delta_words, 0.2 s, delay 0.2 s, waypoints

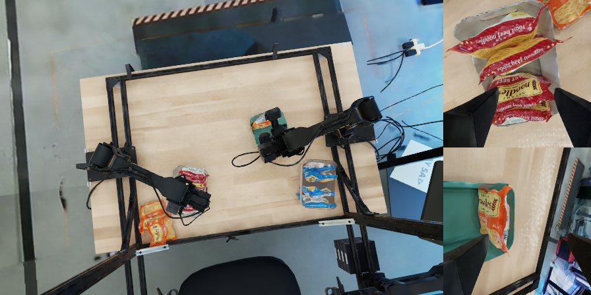R 187 1261 285, -25 77 59, -28 -64 71, 79. L -145 1287 28, -4 100 0, -92 -4 38, 56. Camera 1448, 0 99 15, 100 0 0

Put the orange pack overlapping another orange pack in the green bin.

R right 0 tipaway 0 open 1 L left 10 up 1 near 6 tipnear 6 cw 30 tipright 1 open 6
